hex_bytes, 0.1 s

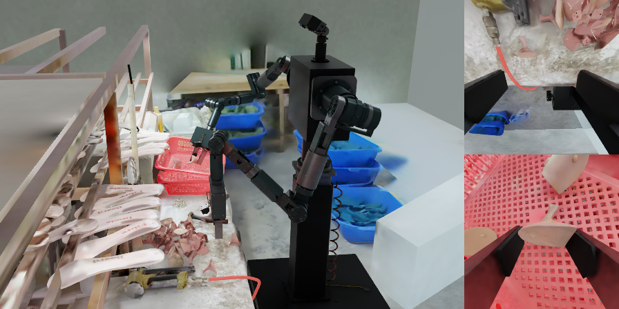R -167 794 2091, -39 83 -39, -64 6 76, 48. L -45 748 1362, 1 100 0, -9 1 100, 80. Camera 882, 0 34 94, 100 0 0

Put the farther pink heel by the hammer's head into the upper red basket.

7EC7F28208097FA7FD6EF800800800800800800000
